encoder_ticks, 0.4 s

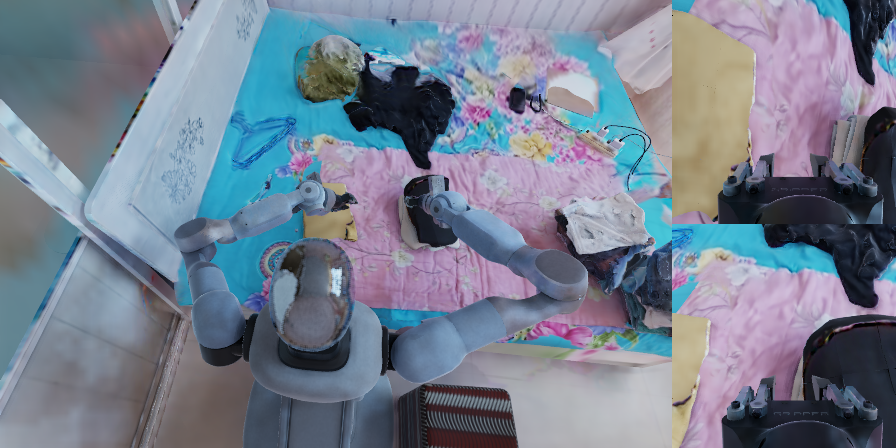R joints 56 29 -101 101 116 -26 18, 611 -266 183, 61 22 -76, 27 -96 -6, 41. L joints -6 -59 43 -93 -144 7 -55, 590 -54 141, 45 -47 -76, 20 -78 59, 40. Camera -176 -44 1273, 51 3 -86, 9 -100 2
2682,2374,898,3197,3366,1758,2253,41,1975,1372,2533,987,406,2123,1418,40

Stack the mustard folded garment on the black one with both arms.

2663,2434,905,3231,3429,1816,2336,41,1990,1433,2505,967,404,2174,1401,46
